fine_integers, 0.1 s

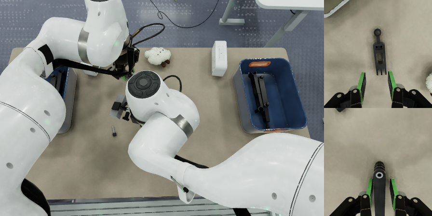R 469 14 22, -1 0 -100, 96 -28 -1, 35. L 680 109 44, -4 -2 -100, 74 -67 -2, 45. Camera 300 3 717, 33 -4 -94, -2 -100 3
46894,1380,2210,-25075,-18884,149,3542,68041,10885,4445,28702,12723,-632,4501

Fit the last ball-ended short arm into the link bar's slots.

46760,1607,3287,-25039,-18907,136,3382,68986,10895,4451,28209,13772,-274,4566
